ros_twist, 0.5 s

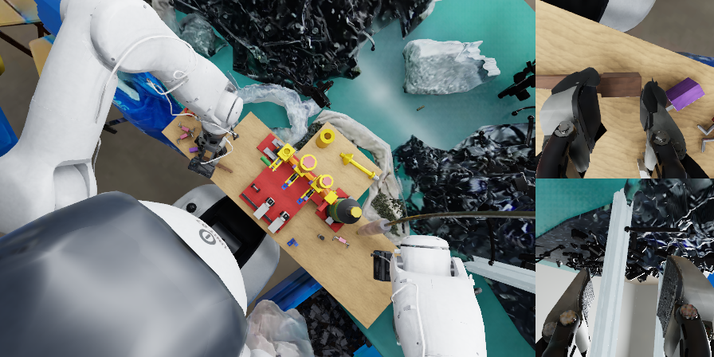R 415 -425 285, 27 -48 -83, 76 64 -12, 51. L 215 206 81, -51 -7 -86, -34 93 12, 29. Camera 241 -31 985, 6 6 -100, 69 -73 0

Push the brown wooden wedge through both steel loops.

right_twist: {linear: {x: 0.000, y: 0.000, z: 0.000}, angular: {x: 0.00, y: 0.00, z: 0.00}}
right_gripper: {position: 0.051}
left_twist: {linear: {x: 0.006, y: -0.021, z: 0.037}, angular: {x: -0.01, y: -0.01, z: 0.18}}
left_gripper: {position: 0.000}
